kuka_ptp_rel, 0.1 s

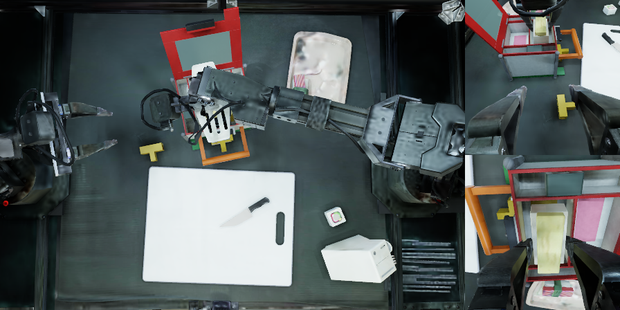R joints -17 30 -24 0 81 -27, 140 13 117, 1 2 -100, 98 20 1, 36. L joints 42 -54 72 111 -29 -98, 94 223 177, 19 -89 -42, -98 -20 -1, 47. Camera -4 -6 856, 7 -2 -100, 0 -100 2

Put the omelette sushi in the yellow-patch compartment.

R: PTP_REL {A1 0.00, A2 -0.04, A3 -0.07, A4 0.00, A5 0.11, A6 0.01}
R: GRIP(25.2)
L: GRIP(48.5)
